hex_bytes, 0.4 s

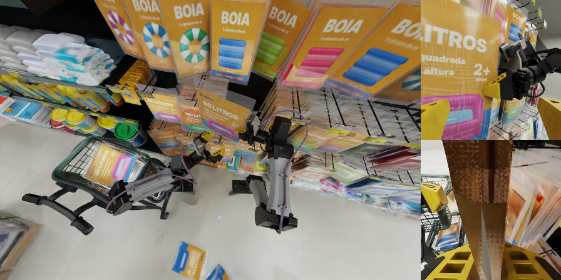R 131 546 315, -82 27 51, 53 0 85, 16. L 28 536 245, 79 -40 47, 43 -19 -88, 89. Camera 1731, -1 90 43, 100 1 0

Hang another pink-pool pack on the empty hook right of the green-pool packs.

32F76C6A75837A5915FFF68489C85582367C89700E
